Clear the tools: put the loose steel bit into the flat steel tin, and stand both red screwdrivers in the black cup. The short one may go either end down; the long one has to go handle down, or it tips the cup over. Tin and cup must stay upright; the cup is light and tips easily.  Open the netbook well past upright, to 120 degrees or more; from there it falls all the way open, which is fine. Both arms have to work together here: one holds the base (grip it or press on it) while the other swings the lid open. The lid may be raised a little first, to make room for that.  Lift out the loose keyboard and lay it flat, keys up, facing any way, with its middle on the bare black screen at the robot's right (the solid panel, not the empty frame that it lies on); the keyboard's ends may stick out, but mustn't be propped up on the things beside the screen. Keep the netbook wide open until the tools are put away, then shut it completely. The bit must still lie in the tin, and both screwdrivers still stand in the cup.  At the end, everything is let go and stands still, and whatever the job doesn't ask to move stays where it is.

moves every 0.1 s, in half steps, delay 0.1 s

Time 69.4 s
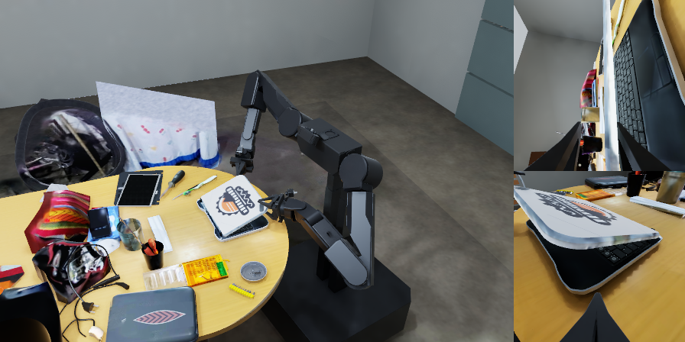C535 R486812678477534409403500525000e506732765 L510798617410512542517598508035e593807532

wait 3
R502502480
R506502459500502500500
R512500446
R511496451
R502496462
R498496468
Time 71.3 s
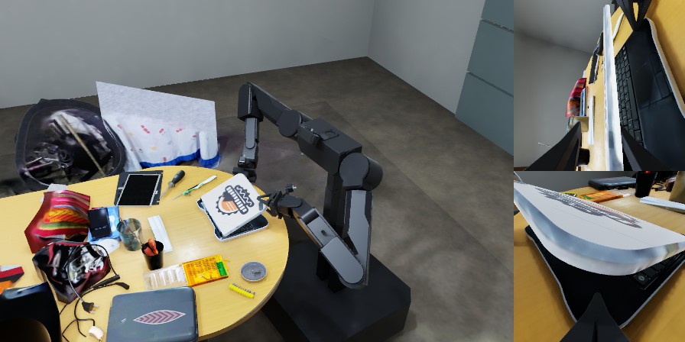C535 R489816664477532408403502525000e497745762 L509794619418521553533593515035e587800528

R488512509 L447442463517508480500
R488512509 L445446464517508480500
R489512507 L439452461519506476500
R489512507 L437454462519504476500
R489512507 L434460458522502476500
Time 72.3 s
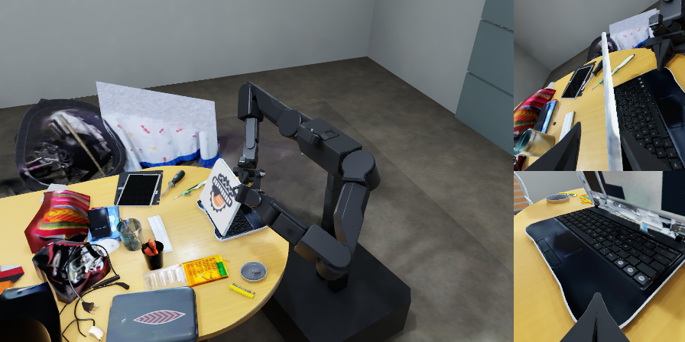C535 R489816664477532408403502525000e497745762 L487772606445526579576555535035e571776522

R488512509 L429492466528502473500
R488512509 L428494468528502473500
R488512509 L426496464528500473500
R488512509 L425504466527500474500
R488512509 L426512467530500474500
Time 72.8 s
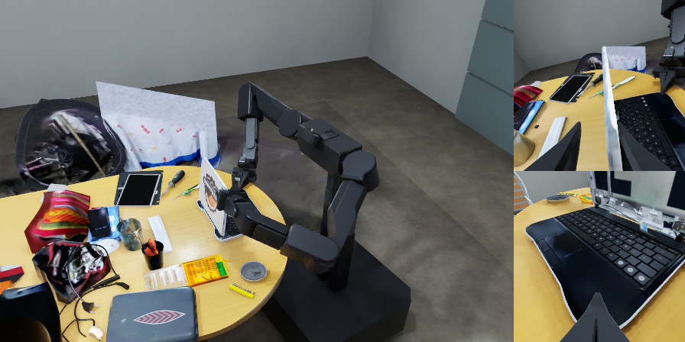C535 R489816664477532408403502525000e497745762 L473768599455516588588525541035e560773525

R488512509 L423518465530498474500
R488512509 L423526465530496474500
R489512507 L423530465528496473500
R488512509 L430536469522496471500
R490512508 L435538472515494472500
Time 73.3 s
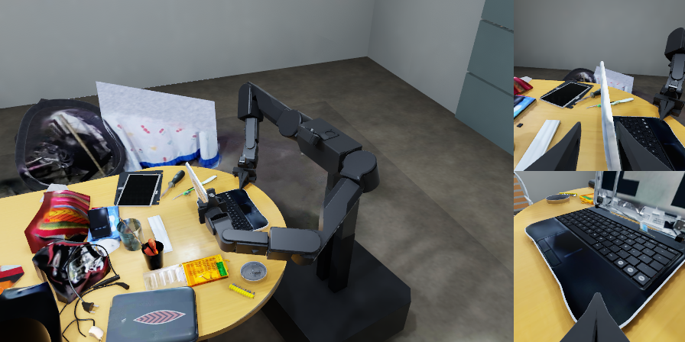C535 R489816664477532408403502525000e497745762 L457770592458500591591493541035e548771533

R488512509 L448534478509496477500
R488512509 L470524489503498488500
R489512507 L476520493502498489500
R488512509 L483518494504500489500
R488512509 L476522497503500488500
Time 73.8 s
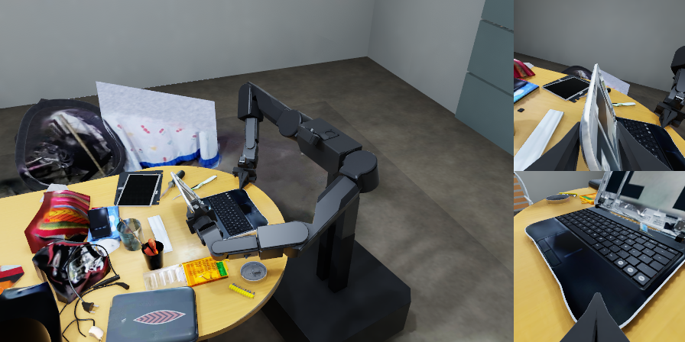C535 R489816664477532408403502525000e497745762 L449775587457499590588476542035e539768540

R488512509 L480520502503500490500
R488512509 L480518502502500492500e479508527
R488512509 L487512502504502493500
R488512509 L483508501506498494500
R488512509 L487514502504500493500
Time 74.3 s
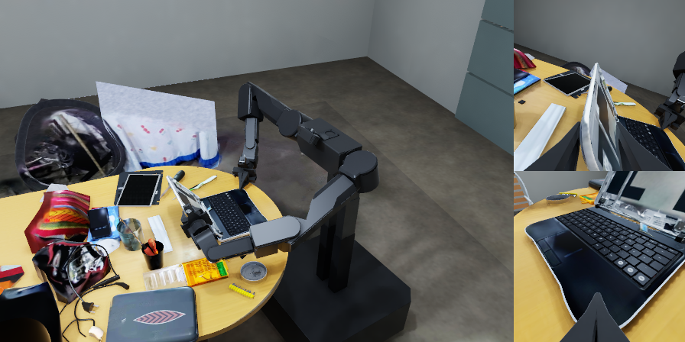C535 R489816664477532408403502525000e497745762 L444778585457500590586469541035e534768546

R488512509 L490512501504500493500
R488512509 L491514506
R488512509 L499508509
R488512509 L501506510
R488512509 L501506510
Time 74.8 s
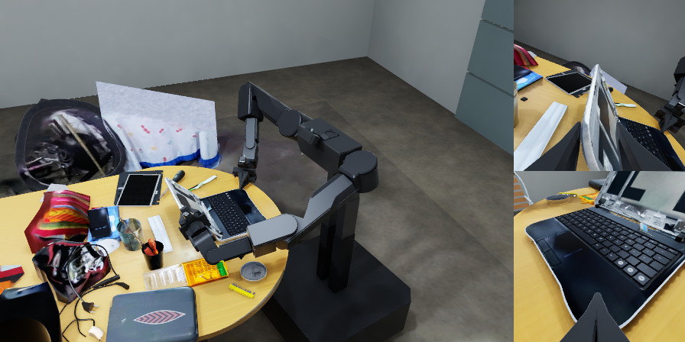C535 R489816664477532408403502525000e497745762 L443779584456500590584465541035e532768548

R488512509 L501506510
R488512509 L499506509
R488512509 L502506508
R488512509 L500504504
R488512509
R488512509
R488512509
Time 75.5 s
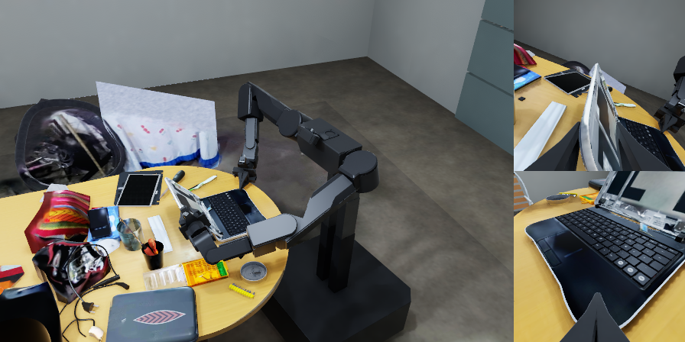C535 R489816664477532408403502525000e497744762 L443780585456500590584465541035e531768549

R488512509
R488494509
R488476509
R480434495509496517540
R470398480512492531540
R470398465504486540540
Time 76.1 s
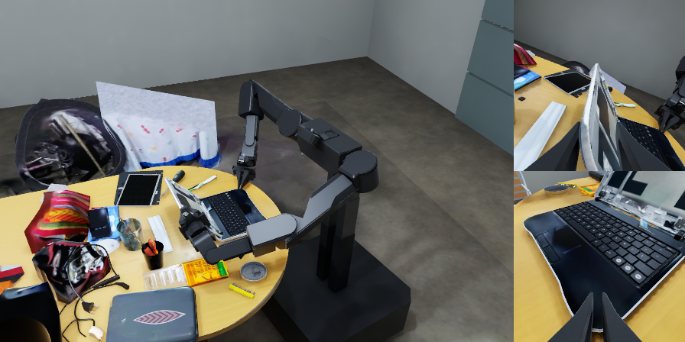C535 R488813664478539411403497523019e499742763 L443780585456500590584465541035e531768549

R480432464502482539540
R482468473507484535540
R479472469505484538540
R479480469504484535527
R475482471505484534513
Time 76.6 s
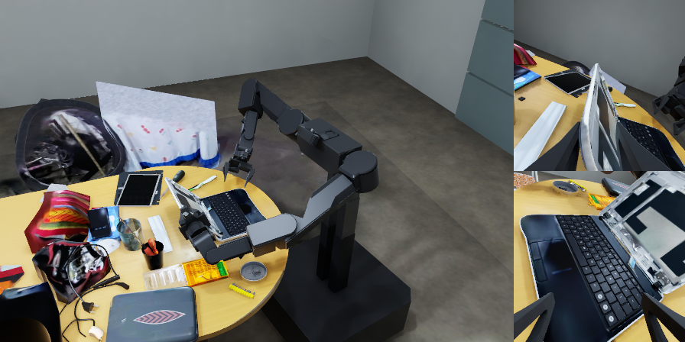C535 R484803658480540410406466506091e501740764 L443780585457500590584465541035e531768549

R472484474507486535500
R466484475508488537500
R469484474506486536500
R469482474506484536500
R466484475507486535500
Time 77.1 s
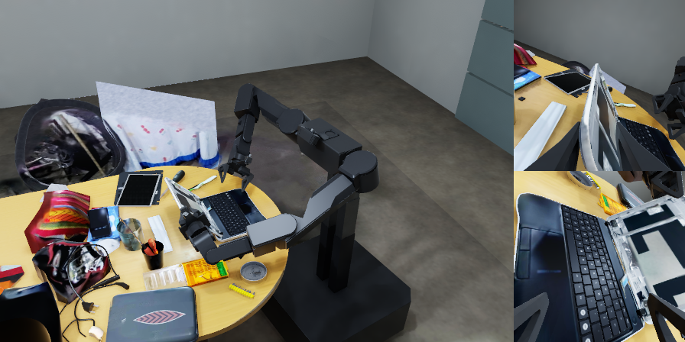C535 R482803651483542411420442488098e497745761 L443780585456500590584465541035e531768549

R466482475504486535500
R467484473506486536500
R466484475507486535500
R468480471504484535500
R466482475504486535500
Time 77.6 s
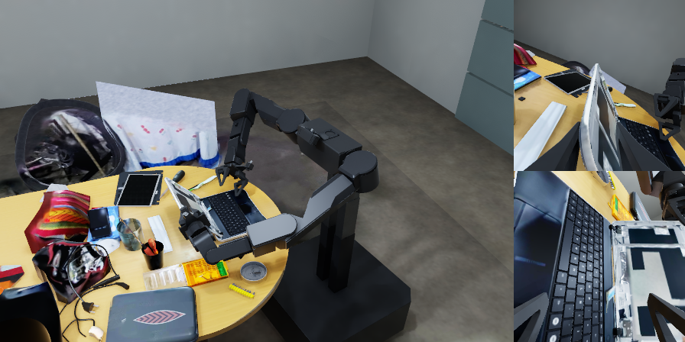C535 R478803646485545412442424471098e492749758 L443780585456500590584465541035e531768549

R469482474504486535500
R467482473504484535500
R467480473505484534500
R466480475504486535500
R472482481503484534500
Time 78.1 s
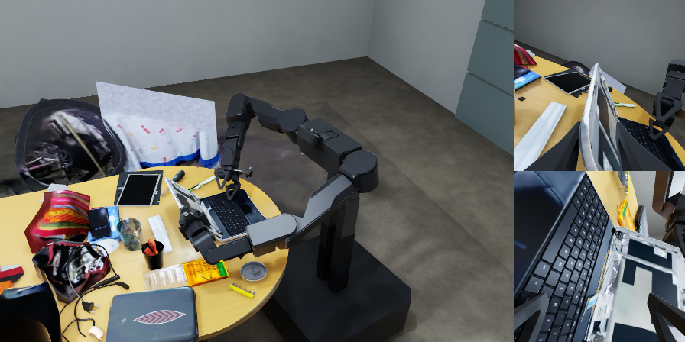C535 R474804640486547413472414458099e488753754 L443780585456500590584465541035e531768549

R479490488504484533500
R481506496502492520500
R485522498500500507500
R486530503e499520497
R493534508e502520501
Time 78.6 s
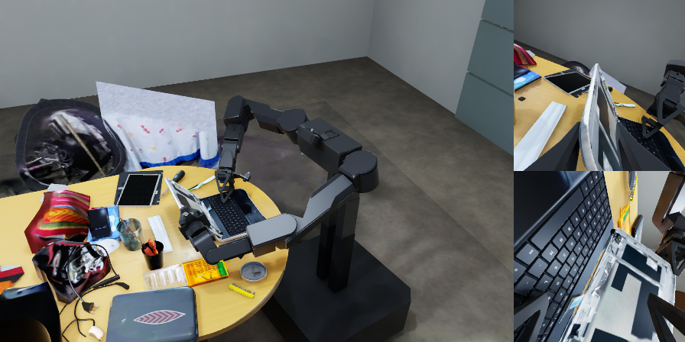C535 R472805637487546412492411455098e485754751 L443780585456500590584465541035e531768549

R487518513
R482518522
R476518532
R474518540505504499500
R468518549507506500500
